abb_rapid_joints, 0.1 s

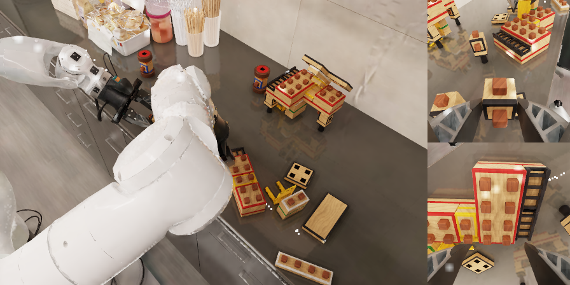R joints 31 -74 -41 -89 8 3 63, 514 -94 109, 36 -20 -91, 47 88 -1, 58. L joints 5 -13 12 -111 -60 14 -23, 457 139 94, 47 -68 -57, -87 -47 -16, 31. Camera 133 -458 807, 42 46 -78, 74 -67 0
T_ROB_R: MoveAbsJ [31.5,-73.9,-40.9,-89.5,8.0,3.4,62.8], vmax, fine, tool0;
T_ROB_R: g_MoveTo 57.5;
T_ROB_L: MoveAbsJ [5.3,-13.3,11.8,-111.3,-60.3,13.7,-22.7], vmax, fine, tool0;
T_ROB_L: g_MoveTo 30.7;

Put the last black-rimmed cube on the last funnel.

T_ROB_R: g_MoveTo 57.6;
T_ROB_L: MoveAbsJ [6.0,-13.5,11.6,-111.9,-63.6,13.2,-21.4], vmax, fine, tool0;
T_ROB_L: g_MoveTo 0.0;
